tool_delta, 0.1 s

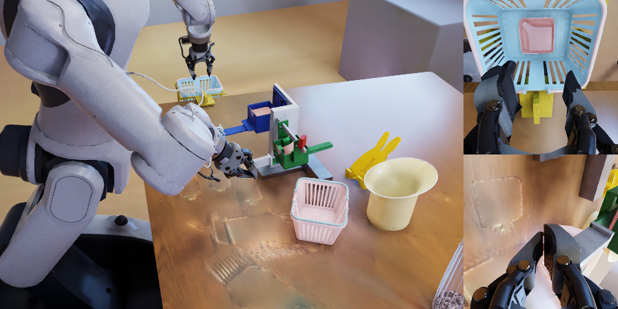R 56 746 945, 64 73 24, 69 -68 25, 0. L -110 759 1552, -2 99 16, 96 -3 27, 48. Camera 822, 0 59 81, 100 0 0

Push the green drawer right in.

R500502503500500500500 L500500500500500500501
